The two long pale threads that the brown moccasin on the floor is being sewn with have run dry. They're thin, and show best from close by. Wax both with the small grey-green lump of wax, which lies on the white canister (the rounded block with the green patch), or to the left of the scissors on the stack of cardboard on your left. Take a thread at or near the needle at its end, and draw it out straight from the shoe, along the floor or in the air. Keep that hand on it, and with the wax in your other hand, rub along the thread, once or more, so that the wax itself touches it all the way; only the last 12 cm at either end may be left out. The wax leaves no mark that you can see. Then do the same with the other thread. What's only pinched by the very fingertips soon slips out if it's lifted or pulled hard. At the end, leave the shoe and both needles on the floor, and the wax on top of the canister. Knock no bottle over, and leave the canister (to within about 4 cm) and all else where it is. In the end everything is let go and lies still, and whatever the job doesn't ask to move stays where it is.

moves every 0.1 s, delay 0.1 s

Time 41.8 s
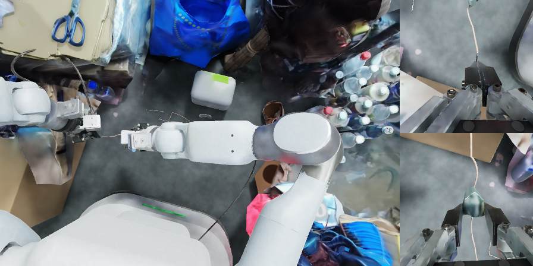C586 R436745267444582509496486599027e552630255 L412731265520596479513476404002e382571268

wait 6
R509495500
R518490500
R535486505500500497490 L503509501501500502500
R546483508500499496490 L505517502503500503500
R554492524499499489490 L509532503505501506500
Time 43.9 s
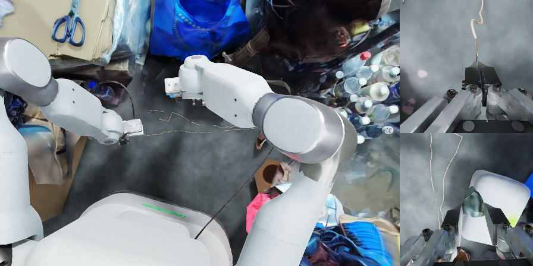C586 R498748303504600502487499599027e542609258 L424785271494600498515499401001e406624291

R534524530500501488490 L503533503
R516531513499501494490 L503525502
R506532507 L502522502
R501525501e503528500 L502513501
R498517500 L501505501
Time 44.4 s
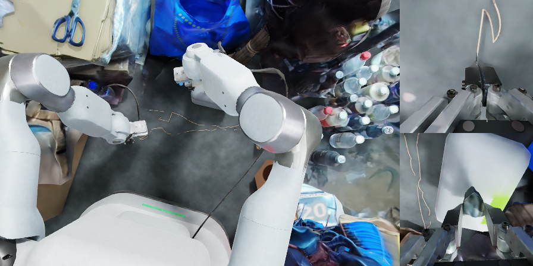C586 R510760313519598501487501599027e535621261 L424799271494600498515499401001e408638290

R498512500 L502501501
R500511501
R499507501
R499502502e502505499
R499499502
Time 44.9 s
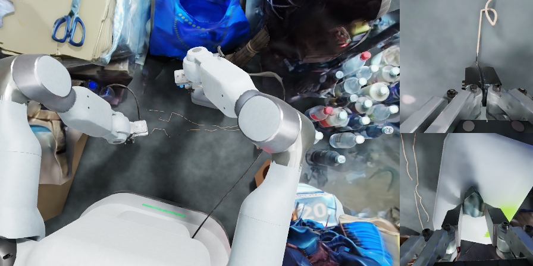C586 R510766313518598501488501599027e535627261 L424800271494600498515499401001e408639289

hold
hold
hold
hold
hold
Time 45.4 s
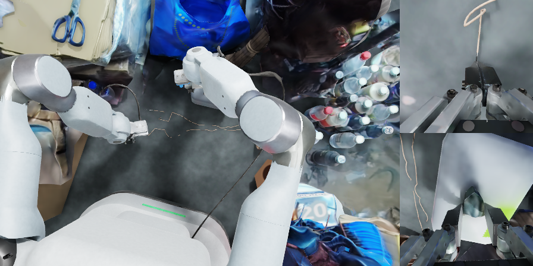C586 R510766313518598501488501599027e536628261 L425800271494600498515499401001e408639289

hold
hold
hold
R500500500501500500525 L500500500500500500520
R500500500501500500525 L500500500500500500520
R500500500500500500522 L500500500500500500516
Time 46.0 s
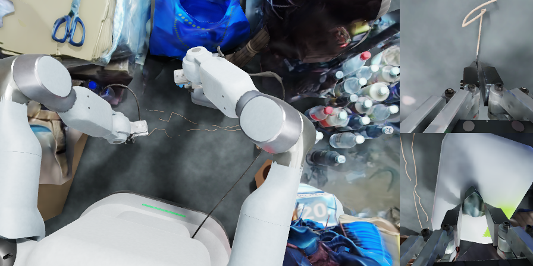C586 R510765313518598502488501599037e536628261 L425800271495600498515499401010e408639289

R500500501500500500507
hold
hold
hold
hold
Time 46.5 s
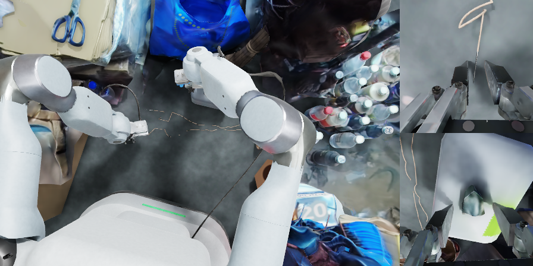C586 R510765313518598502488501599051e536627261 L425800271495600498515499401020e408638290

R499492500 L500492500
R499484500 L500484500
R501470500 L499469501
R502460499 L498459501
R501452491 L498448500
R500448483e525462489 L498442499
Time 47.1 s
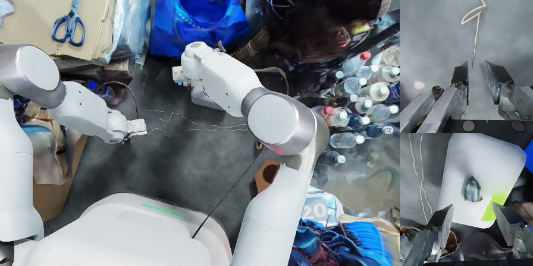C586 R509753312518598502488501599051e539618260 L425787272495600498515499401020e405628291

R499454475e526466487 L499445499
R496462473 L500451499
R496473477 L499463499e483468494
R499480484 L498473499e485477494
R500490492 L500486499
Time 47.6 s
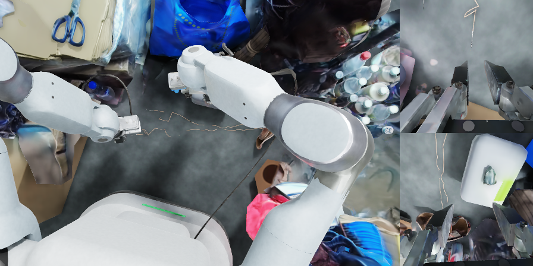C586 R508735302518598501488501599051e548604255 L425765272494600499515499401020e399608289

R501496497e499493499 L500494500
Re498496500 L499499499
R502499501 L498499499
L498499499
hold
